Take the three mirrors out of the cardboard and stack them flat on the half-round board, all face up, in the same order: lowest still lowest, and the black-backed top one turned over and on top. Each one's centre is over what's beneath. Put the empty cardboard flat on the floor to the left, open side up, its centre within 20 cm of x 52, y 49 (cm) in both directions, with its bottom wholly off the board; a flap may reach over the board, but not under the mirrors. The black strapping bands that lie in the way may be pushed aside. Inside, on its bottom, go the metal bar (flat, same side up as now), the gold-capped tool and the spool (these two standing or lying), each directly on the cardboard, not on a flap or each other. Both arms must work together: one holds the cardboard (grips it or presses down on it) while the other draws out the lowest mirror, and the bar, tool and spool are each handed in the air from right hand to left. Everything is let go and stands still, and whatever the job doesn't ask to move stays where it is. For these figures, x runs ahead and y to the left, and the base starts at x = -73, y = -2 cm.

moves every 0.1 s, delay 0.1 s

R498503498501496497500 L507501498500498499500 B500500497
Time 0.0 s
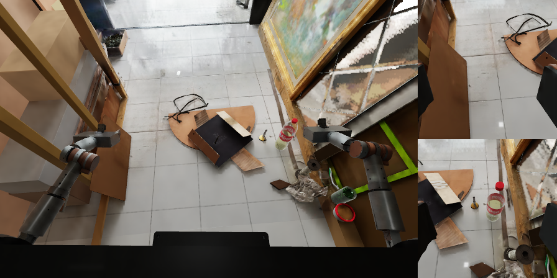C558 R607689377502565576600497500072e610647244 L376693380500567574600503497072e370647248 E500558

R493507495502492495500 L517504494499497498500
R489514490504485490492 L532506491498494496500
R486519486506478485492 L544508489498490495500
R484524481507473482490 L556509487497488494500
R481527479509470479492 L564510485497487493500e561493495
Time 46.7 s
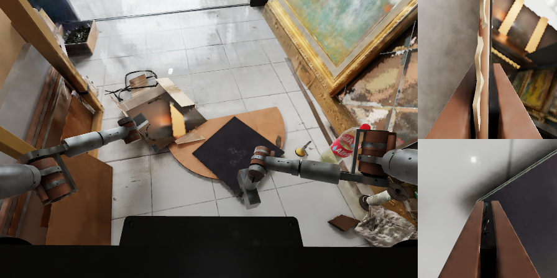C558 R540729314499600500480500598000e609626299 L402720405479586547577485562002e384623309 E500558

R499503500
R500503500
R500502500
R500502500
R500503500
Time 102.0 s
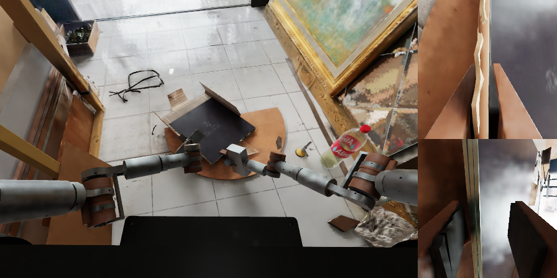C559 R513730368434550556472414543028e599637289 L470718376483583554567470568002e422630295 E500558

R499500500
hold
R499501500500500500505
R498501501500500500505
R498501502
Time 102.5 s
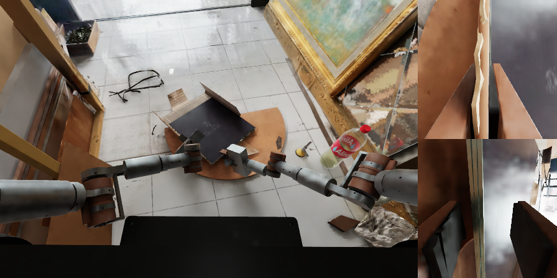C559 R513730368434550556472414543032e599637289 L470718376483583554567470568002e422630295 E500558

R498501502
R498500501
R498500501
R498501501
hold
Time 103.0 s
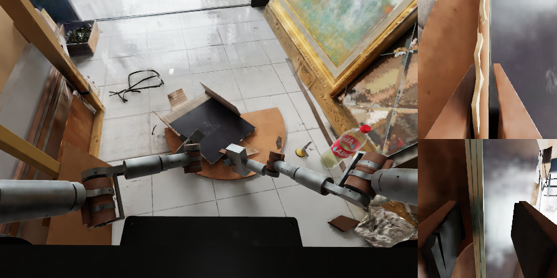C559 R512731368434550556472414543032e596636290 L470718376483583554567470568002e422630295 E500558

R499500501
R499500501
R498500502
R498501502
R498501502
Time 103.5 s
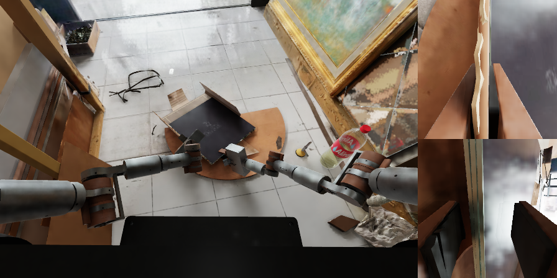C559 R512732369434550556472414543032e593635291 L470718376483583554567470568002e422630295 E500558

R498501501
R497500501
R497500501
R498500501
R498501501
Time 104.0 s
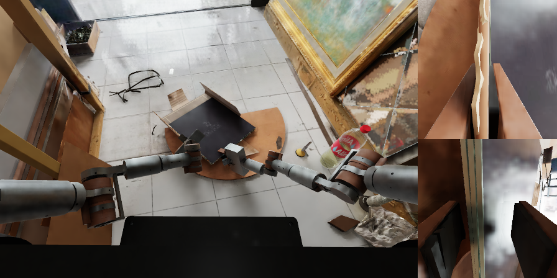C559 R511732370434550556472414543032e588633292 L470718376483583554567470568002e422630295 E500558

R498501501
R497500502
R498500501
R498501501
R498501500
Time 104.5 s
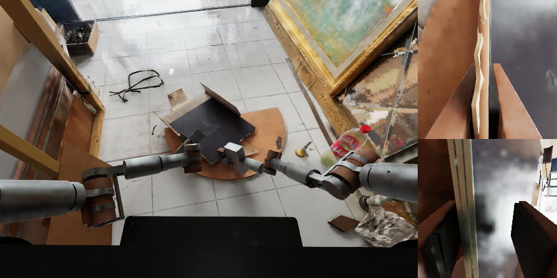C559 R510732371434550556471414543032e583631294 L470717376483583554567470568002e422630295 E500558

R498502500
R498502501
R497502501
R497502501
R498501500
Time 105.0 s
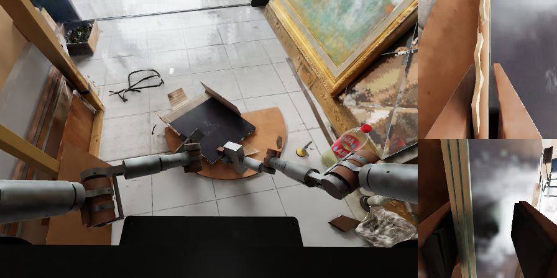C558 R513728372435550558472414543032e585627293 L474713378484583554568470566002e424627297 E500558

hold
Re496501496
Re496501496
Re495501496
Re495501496
